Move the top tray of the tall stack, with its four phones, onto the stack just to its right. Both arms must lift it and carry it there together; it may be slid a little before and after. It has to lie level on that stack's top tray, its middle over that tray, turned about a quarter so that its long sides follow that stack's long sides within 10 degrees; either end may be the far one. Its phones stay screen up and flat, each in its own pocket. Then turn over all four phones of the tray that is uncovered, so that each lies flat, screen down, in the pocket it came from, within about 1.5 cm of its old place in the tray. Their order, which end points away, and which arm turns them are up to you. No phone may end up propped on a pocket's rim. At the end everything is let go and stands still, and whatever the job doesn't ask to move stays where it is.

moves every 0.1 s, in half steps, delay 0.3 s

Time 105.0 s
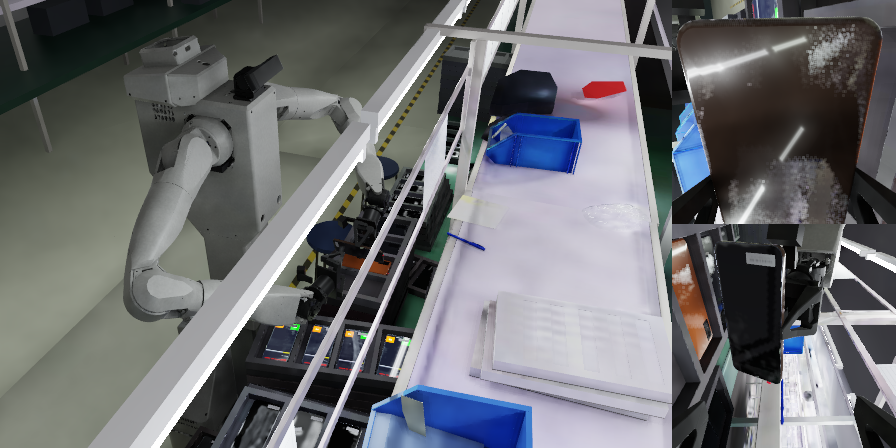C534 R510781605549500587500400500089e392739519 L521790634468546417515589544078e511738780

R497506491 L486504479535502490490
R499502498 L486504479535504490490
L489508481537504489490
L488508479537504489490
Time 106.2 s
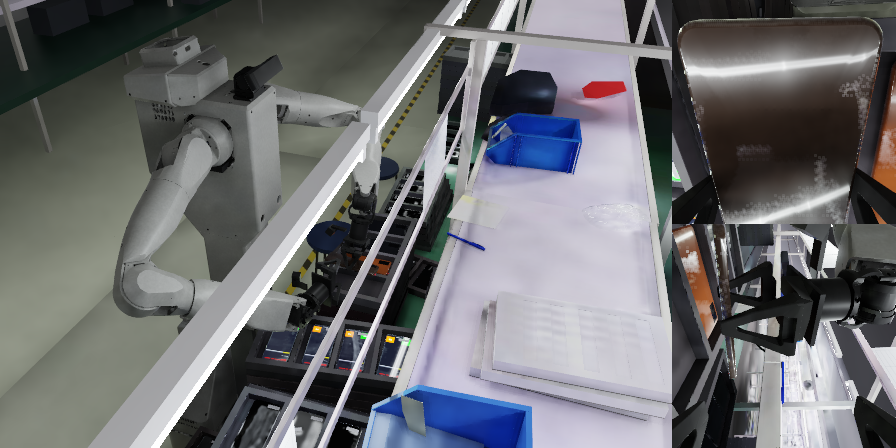C534 R508782598552501585500400500089e387735518 L516800628484596479531525592078e530736748

L502504489511500496490e499516466
L501512496509500497490
L503522503514500497490
L501514502510500499490
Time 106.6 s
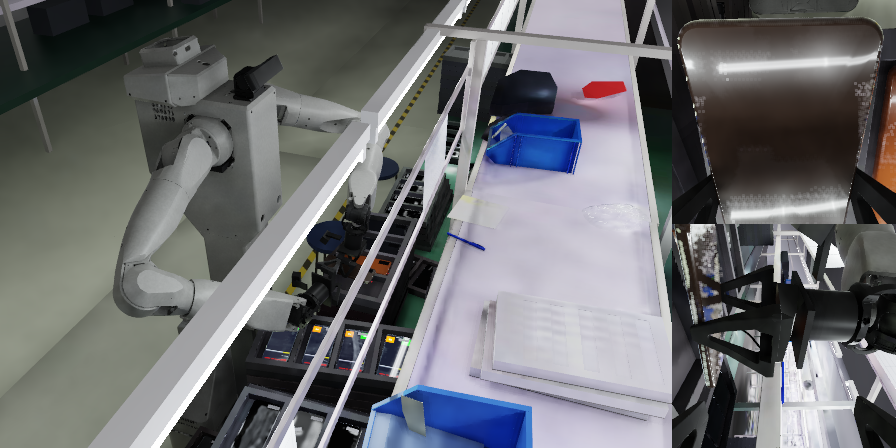C534 R508782598552500585500400500089e387735518 L514801625488599498534506594078e533737733

L501508496
L506508500
L507508502
L503506503
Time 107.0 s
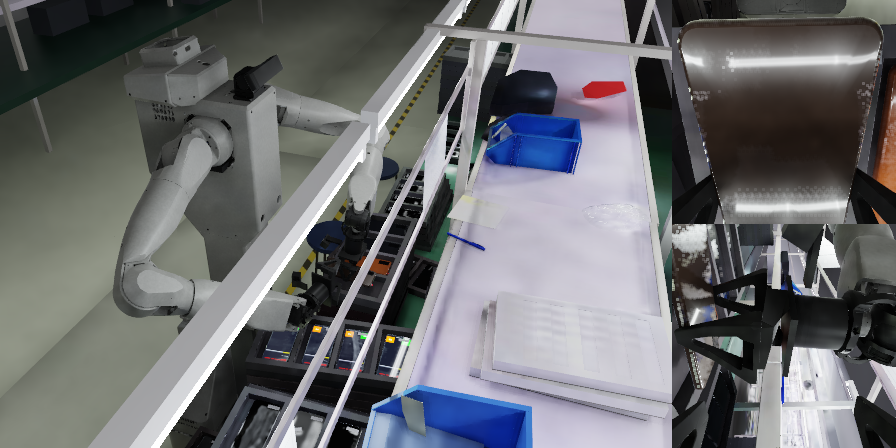C534 R508782598552500585500400500089e387735518 L514804625489599504533500594078e533738730

L501504504
L499504503
L499504503
hold
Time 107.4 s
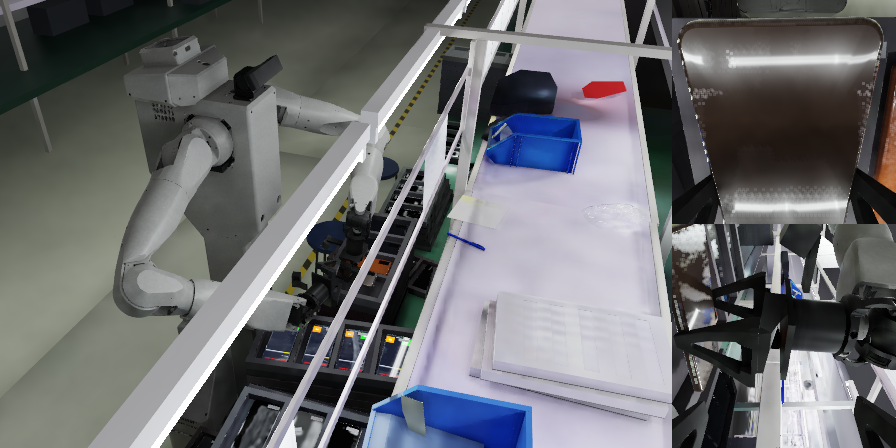C534 R508782598552500585500400500089e387735518 L515805625489599504532500595078e533738730

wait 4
L511512496
L523522494
L518530496
L504528499
L503522497
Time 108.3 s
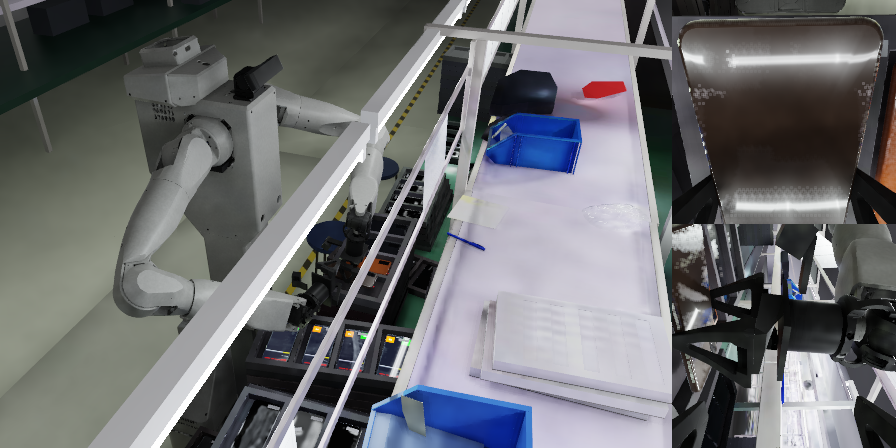C534 R508782598552500585500400500089e387735518 L516806624490599505533499594078e533739729

L509518495e490520497
L513514493497500497490e489520500
L509514497
L501516502497500492490
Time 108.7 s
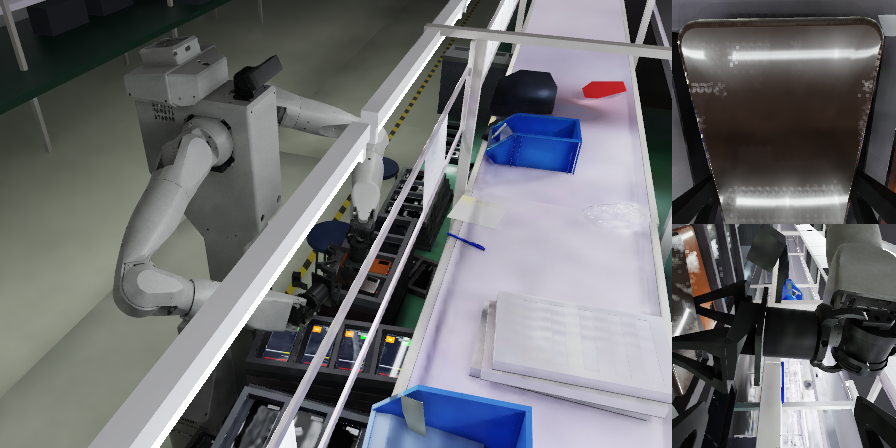C534 R508782598552500585500400500089e387735518 L518812624490599505533499594078e532741729

L499516503495500487490
L497510503496500489490
L494508502497500492490e487522511
L501512504497498491490e486526514
